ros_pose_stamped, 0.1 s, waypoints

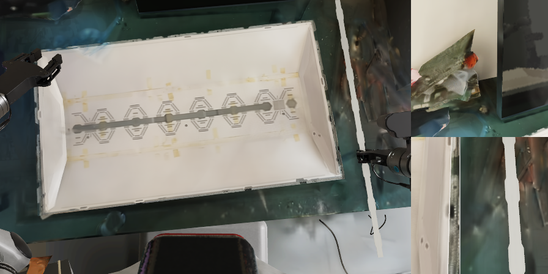R 268 -397 50, 23 6 -97, 10 -99 -4, 13. L 425 303 259, 75 -28 -60, -29 -95 7, 37. Camera 158 -3 897, 17 0 -98, 0 -100 0
right_pose: {position: {x: 0.2676, y: -0.3966, z: 0.0499}, orientation: {x: -0.991, y: -0.048, z: -0.119, w: 0.024}}
right_gripper: {position: 0.0134}
left_pose: {position: {x: 0.4248, y: 0.3030, z: 0.2589}, orientation: {x: 0.885, y: -0.117, z: 0.439, w: 0.098}}
left_gripper: {position: 0.0374}

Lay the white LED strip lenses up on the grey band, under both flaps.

right_pose: {position: {x: 0.2476, y: -0.3816, z: 0.0749}, orientation: {x: -0.990, y: -0.044, z: -0.128, w: 0.040}}
right_gripper: {position: 0.0000}
left_pose: {position: {x: 0.4248, y: 0.2880, z: 0.2739}, orientation: {x: 0.886, y: -0.129, z: 0.430, w: 0.113}}
left_gripper: {position: 0.0362}
